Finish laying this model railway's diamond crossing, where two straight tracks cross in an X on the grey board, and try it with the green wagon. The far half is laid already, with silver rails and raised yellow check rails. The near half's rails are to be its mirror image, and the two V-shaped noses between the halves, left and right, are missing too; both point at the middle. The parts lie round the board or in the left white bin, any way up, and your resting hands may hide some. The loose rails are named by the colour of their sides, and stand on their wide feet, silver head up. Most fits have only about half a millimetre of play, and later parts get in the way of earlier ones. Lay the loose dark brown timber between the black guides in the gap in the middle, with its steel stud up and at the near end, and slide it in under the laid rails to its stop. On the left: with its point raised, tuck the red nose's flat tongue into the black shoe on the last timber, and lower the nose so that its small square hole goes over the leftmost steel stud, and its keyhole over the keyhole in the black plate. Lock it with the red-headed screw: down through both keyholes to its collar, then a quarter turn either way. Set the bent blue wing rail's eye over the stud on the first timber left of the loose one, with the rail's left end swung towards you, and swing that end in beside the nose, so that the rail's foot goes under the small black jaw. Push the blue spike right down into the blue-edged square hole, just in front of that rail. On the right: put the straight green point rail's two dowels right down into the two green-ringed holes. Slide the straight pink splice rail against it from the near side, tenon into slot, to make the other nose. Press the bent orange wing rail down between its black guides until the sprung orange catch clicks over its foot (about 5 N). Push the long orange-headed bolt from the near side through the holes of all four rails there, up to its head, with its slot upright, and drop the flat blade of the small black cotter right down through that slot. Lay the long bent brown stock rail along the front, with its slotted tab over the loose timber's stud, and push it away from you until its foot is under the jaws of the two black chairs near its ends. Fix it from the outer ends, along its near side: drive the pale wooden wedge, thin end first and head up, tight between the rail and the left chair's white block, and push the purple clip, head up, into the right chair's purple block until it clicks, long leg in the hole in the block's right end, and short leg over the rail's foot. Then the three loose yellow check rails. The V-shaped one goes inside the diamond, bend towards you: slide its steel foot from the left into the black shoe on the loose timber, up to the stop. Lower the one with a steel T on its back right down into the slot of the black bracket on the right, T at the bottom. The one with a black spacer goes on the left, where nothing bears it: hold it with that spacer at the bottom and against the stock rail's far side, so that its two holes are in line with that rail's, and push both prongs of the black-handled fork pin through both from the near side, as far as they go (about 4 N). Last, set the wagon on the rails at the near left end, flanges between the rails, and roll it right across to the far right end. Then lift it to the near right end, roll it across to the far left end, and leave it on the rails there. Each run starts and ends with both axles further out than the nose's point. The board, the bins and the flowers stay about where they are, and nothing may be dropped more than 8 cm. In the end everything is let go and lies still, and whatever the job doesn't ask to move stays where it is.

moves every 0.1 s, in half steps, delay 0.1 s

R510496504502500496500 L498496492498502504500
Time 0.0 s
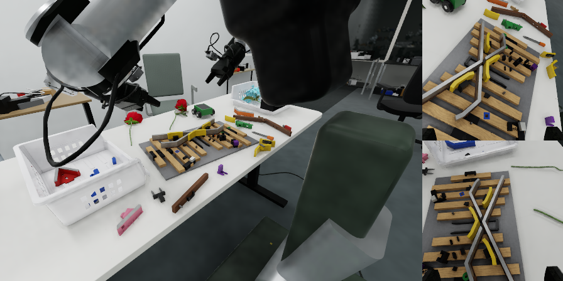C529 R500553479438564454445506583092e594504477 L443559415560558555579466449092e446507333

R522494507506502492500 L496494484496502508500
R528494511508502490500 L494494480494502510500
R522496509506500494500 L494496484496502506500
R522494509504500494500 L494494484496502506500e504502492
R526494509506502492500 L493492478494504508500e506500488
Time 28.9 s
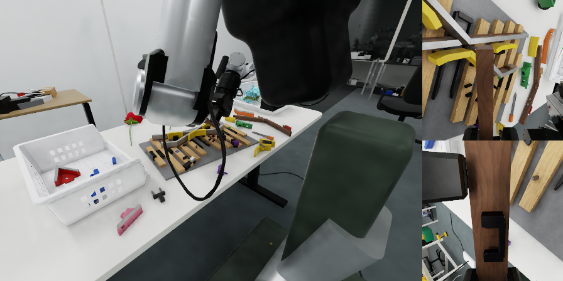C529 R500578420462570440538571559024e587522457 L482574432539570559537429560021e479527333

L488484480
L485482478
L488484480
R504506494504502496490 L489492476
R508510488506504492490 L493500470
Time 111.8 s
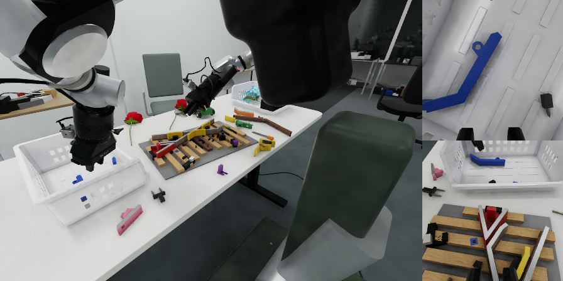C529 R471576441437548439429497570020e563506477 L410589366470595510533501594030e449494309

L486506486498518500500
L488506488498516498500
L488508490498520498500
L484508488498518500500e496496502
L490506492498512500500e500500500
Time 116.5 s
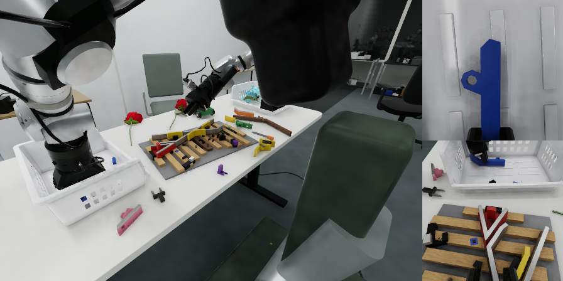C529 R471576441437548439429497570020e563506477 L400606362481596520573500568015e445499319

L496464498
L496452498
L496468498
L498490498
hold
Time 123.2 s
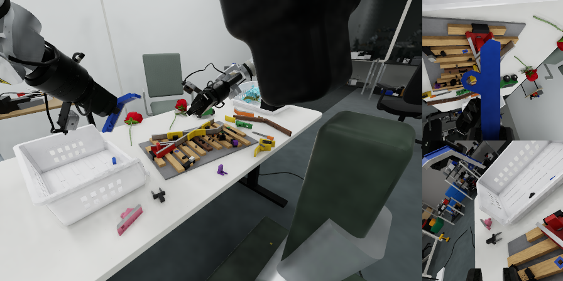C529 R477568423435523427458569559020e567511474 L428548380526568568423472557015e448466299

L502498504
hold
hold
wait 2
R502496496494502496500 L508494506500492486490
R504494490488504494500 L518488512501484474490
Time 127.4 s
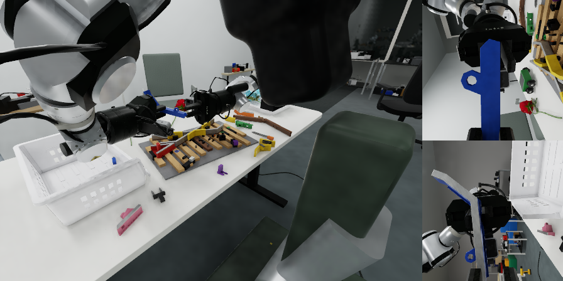C529 R476561407424500435497600504020e571520463 L458556399557505582488599503015e454505315

R498500498 L502508504500500494490
L502508502
R498500498498500500500 L504506502500502496490
L502506502498502494490
R498500498 L502508502
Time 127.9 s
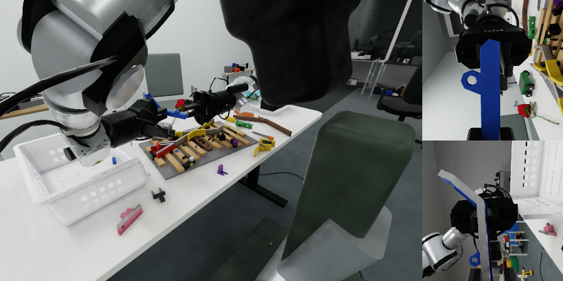C529 R475561406423500436498600503020e571520463 L459558399558503582493600502015e455508318

R500500498498500498500 L504506502500500496490
R498500498 L504506502500500494490
L502508502
R500500498498500500500 L502508502500500496490
R500502498 L504506502498500494490
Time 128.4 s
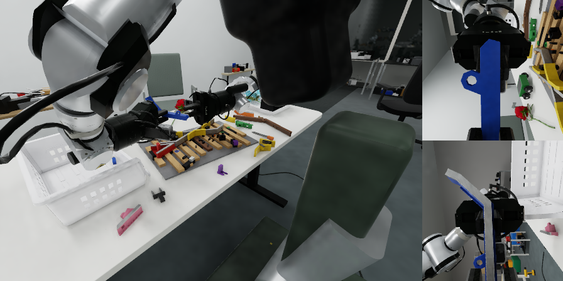C529 R475561406423500436498600502020e571520463 L459560400558501582497600501015e455510320

R498502498 L504506504
L500504502500502498490
hold
hold
hold
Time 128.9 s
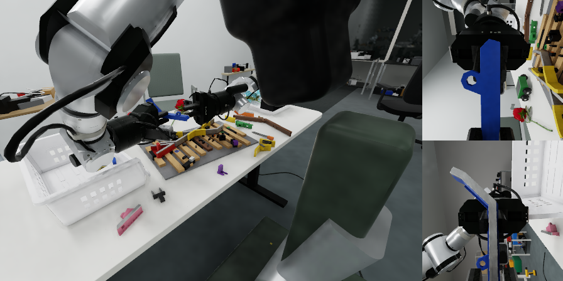C529 R475561406423499436498600501020e571521462 L459561400558500581500600500015e455511322

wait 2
R494500494
R488500490500500498500
R486498488
R488498490
R488498490
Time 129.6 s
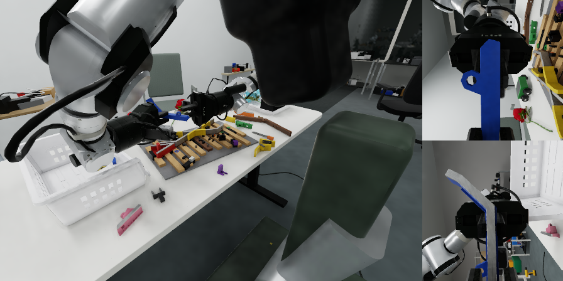C529 R472561404423500436499600501020e569521461 L460561400558500581500600500015e455511322

R488500492
R490500492
R492500492
R492502494
R492502494
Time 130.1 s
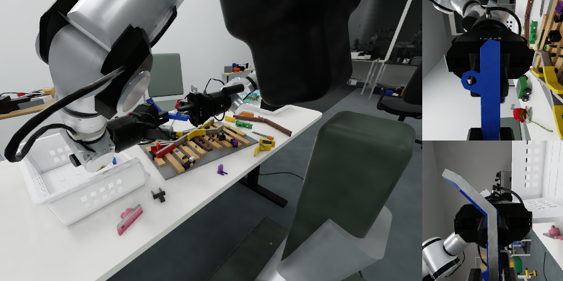C529 R470561402423500436499600501020e567521460 L460561400558500581500600500015e455511322

R494500496
R494500496
R494500496
R494500494
R494500494
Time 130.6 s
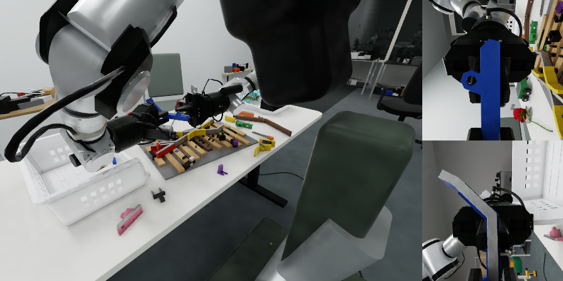C529 R468561401423500436499600501020e565522459 L460561400558500581500600500015e455511322

R494502494
R494502494
R494500494
R492500494
R494502496
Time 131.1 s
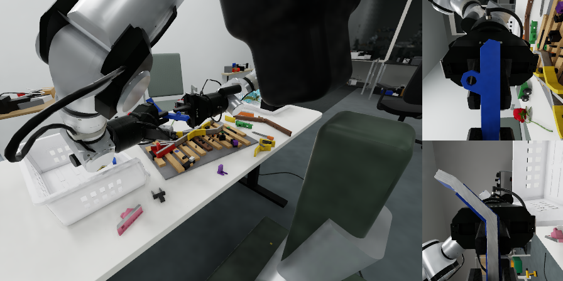C529 R467561399423500436499600501020e564522458 L460561400558500581500600500015e455511322

R498502498502500500480
R500500500502500500480
R500500500502500500492
R500500500502500500492
R500500500502500500492
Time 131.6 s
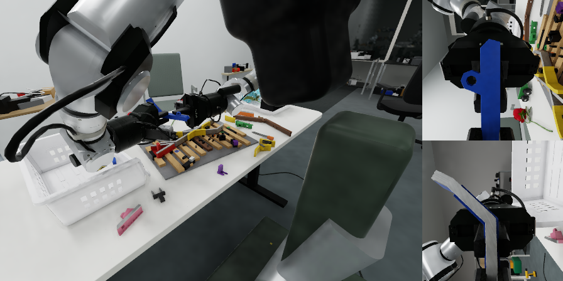C529 R466561399423501436500600501009e564522458 L460561400558500581500600500015e455511322

hold
hold
hold
hold
L500500500500500500514
L500500500500500500511
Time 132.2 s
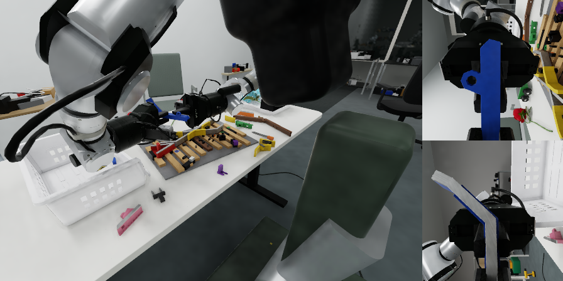C529 R466561399423501436500600502009e564522458 L460561400558500581500600500016e455511322

L494500490500500500508
L488500480
L481500476
L479500478
L479500478
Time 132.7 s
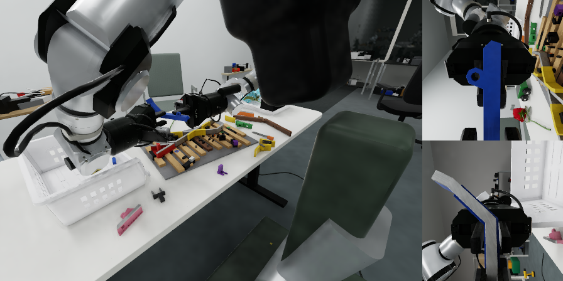C529 R466561399423501436500600502009e564522458 L458561397559500581500600500025e455511322

L479500476
L479500474
L479500478
R502504504506496500492 L488500488
R504510508514494500492 L494500496
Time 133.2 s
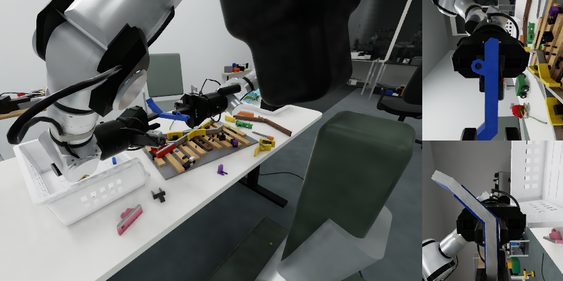C529 R466561399424502436500600503009e564522459 L454561391559500581500600500025e454511323

R502518516524492499492
R504522520528490501492
R502514516520494502492
R502514516522494499492
R506520516528490499492
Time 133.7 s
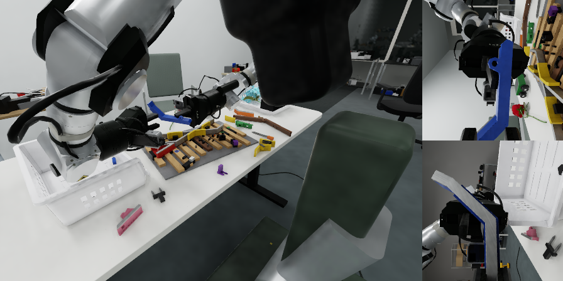C529 R468565402428514432499598521009e562518464 L454561391559500581500600500025e454511323

R502514518522492501492
R502514518522494501492
R504518520528492499492
R504514518522492499492
R502514518522492501492
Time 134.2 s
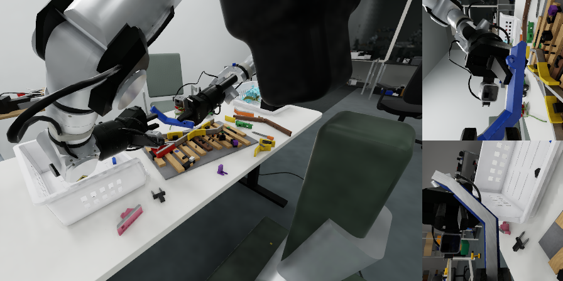C529 R469570406433529432497591542009e559512470 L453561391559500581500600500025e454511323

R504520520526492499492
R502514518522492499492
R500512518522492501492
R502518520526492501492
R502514516522494499492
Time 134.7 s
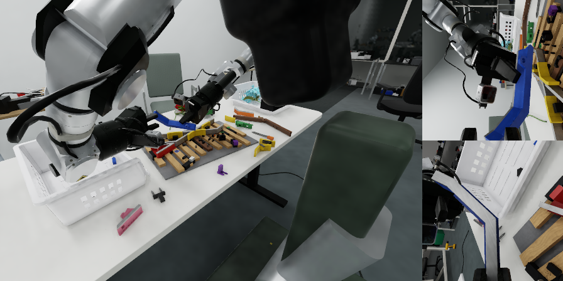C529 R470574410438543435493580560009e555506475 L453561391558500581500600500025e454511323

R502512518522492499492
R504516520528490501492
R500514518522492501492
R500514516522492501492
R502520520528492501492
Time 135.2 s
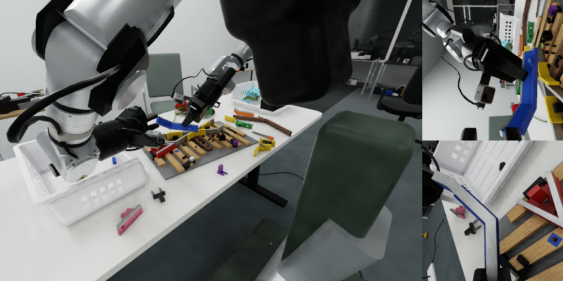C529 R472579415442556441489566574009e549499478 L453561391558500581500600500025e454511323

R502512512520492500492
R500510512522490499492
R500516516528490501492
R498510510520492502492
R500512510522492501492
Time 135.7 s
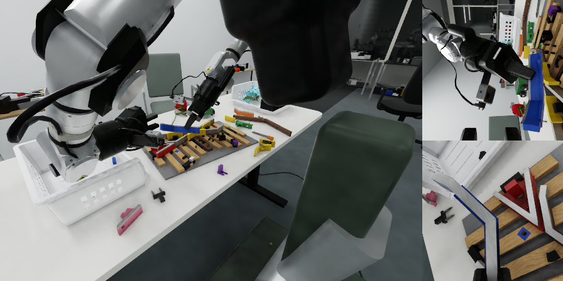C529 R473583419447569451483548586009e542492478 L453561391558500581500600500025e454511323

R502520514528490501492
R500512506520490500492
R498512508522490501492
R500518512528490501492e480494486
R502514506518494500492
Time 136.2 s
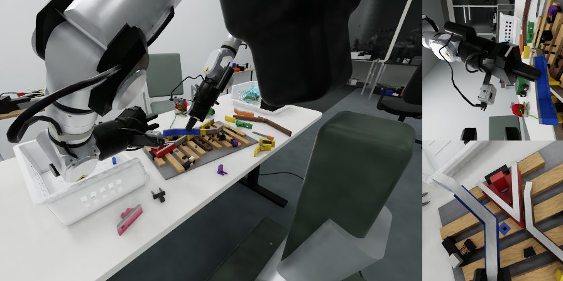C529 R474588423450578463475528593009e534486475 L453561391558500581500600500025e454511323

R500514502516496500492
R500518508522492501492
R502516504520492500492
R502516504520494500492
R502514502518494500492
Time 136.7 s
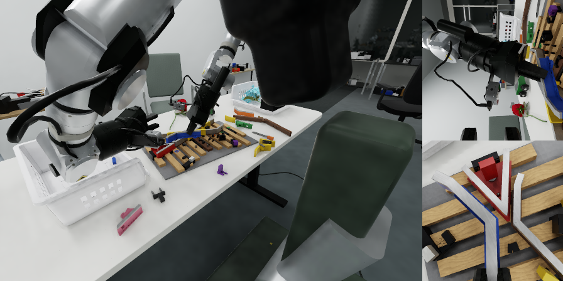C529 R474592426452584475470511595009e531487473 L453561391558500581500600500025e454511323

R502514500516494500492
R502514502514494500492
R502510500508496500492e510518498
R500508500e518524502
R498510502
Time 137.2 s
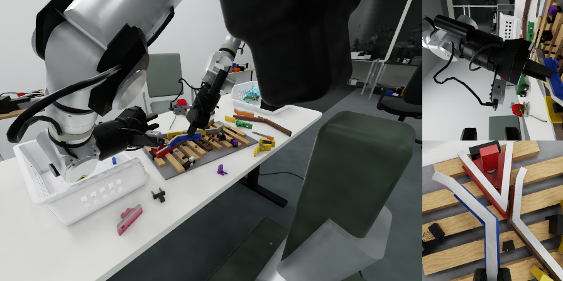C529 R475595426453586482464500593009e531490470 L453561391558500581500600500025e454511323

R500512506
R498510502
R498508498e522526501
R498508500e526530503
R502512504
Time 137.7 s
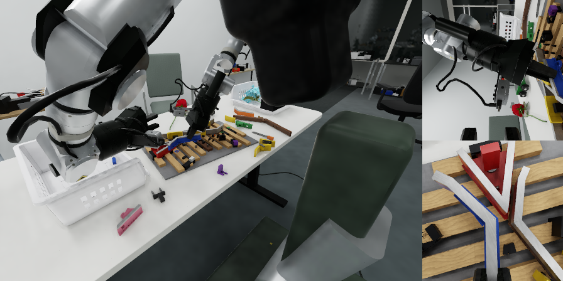C529 R475597426453586482464500593009e534494471 L453561391558500581500600500025e454511323

R502512506
R500510502
R498508498e522526497
R498508498e526530497
R502512504
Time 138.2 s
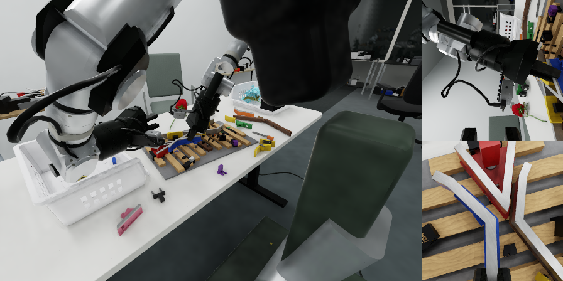C529 R474599426453586482464500593009e537499470 L453561391558500581500600500025e454511323

R502512506
R500506502
Re512514498
Re512512498
hold
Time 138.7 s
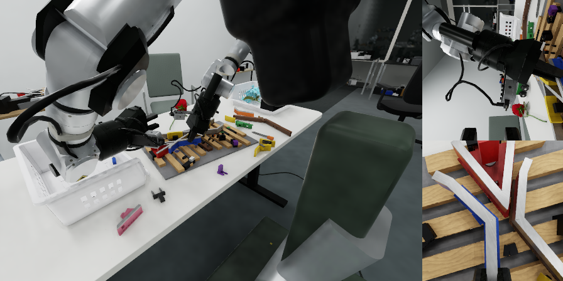C529 R475600426453586482465500594009e540502470 L453561391558500581500600500025e454511323

R500502504
R498500504
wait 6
R500502500
R498504498500502498492
R498506496
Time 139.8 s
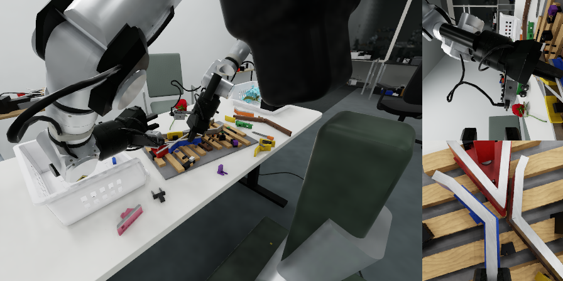C529 R475601427453587483466500594009e541502470 L453561391558500581500600500025e454511323

R498504496e512516494
R500506498e516518496
R504508500
R504508500
R504510502
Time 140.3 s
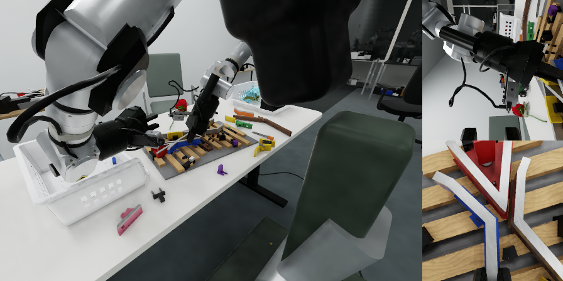C529 R474601426453586483466500594009e542504469 L453561391558500581500600500025e454511323

R506512502
R506512502
R506514502
R500500500500500500492
R500500500
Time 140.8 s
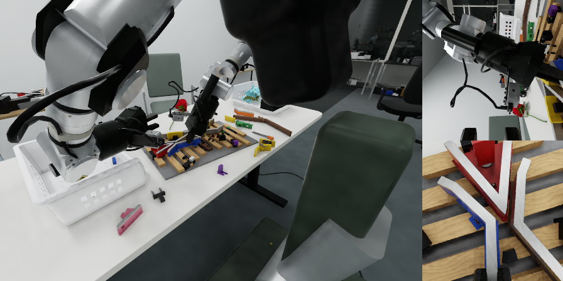C529 R473602426452586482466501594009e542505468 L453561391558500581500600500025e454511323

hold
hold
R502500502
R506498504
R506498504
R506498502
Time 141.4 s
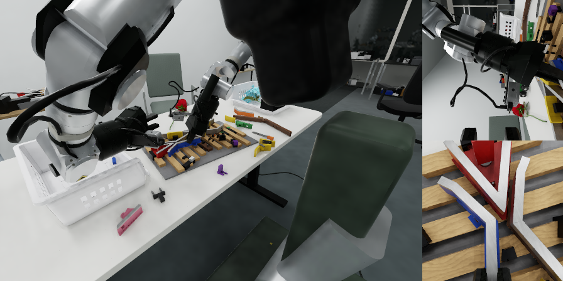C529 R474602426453586483466500594009e542505469 L453561391558500581500600500025e454511323

R506496500502500500492
R506498500
hold
hold
hold
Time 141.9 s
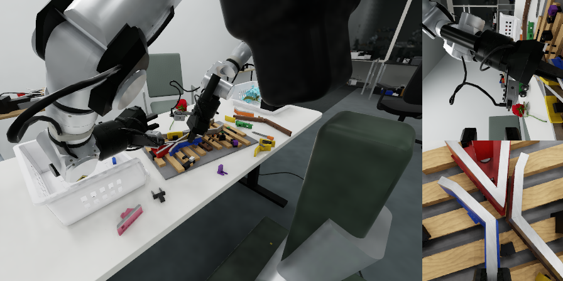C529 R475602427453587484466499594009e543505469 L453561391558500581500600500025e454511323

hold
R500498498496500506492
R498498498494500514492
R502502498494500514492
R506504496494500514492
R504504496496500508492
R508506498
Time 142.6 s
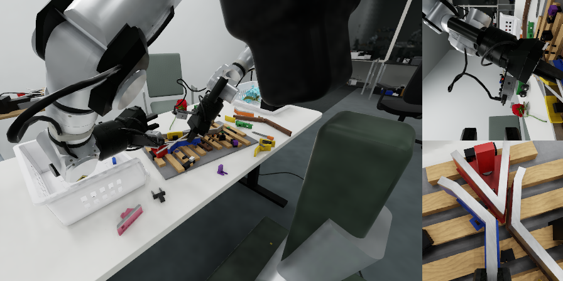C529 R474601426443580480466499594009e550509469 L453561391558500581500600500025e454511323

R502504500
R500506500
R500506500
R500506498
R500506498
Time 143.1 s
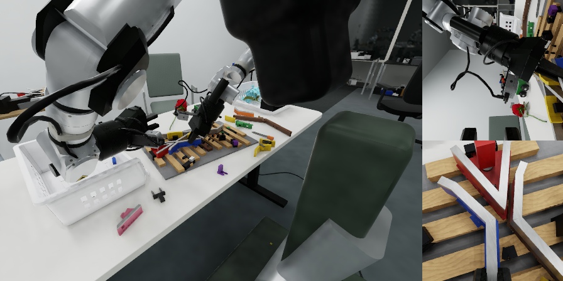C529 R474602426443580480466499594009e551510469 L453561391558500581500600500025e454511323

R500508498
R500508500
R500508498
R500508498
R500508498
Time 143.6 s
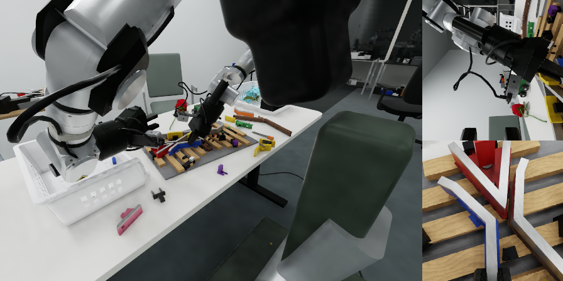C529 R474604426443580480466499594009e551511468 L453561391558500581500600500025e454511323

R500506498
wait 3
R500500500
hold
R500500500500504500492
R500500502500508500492
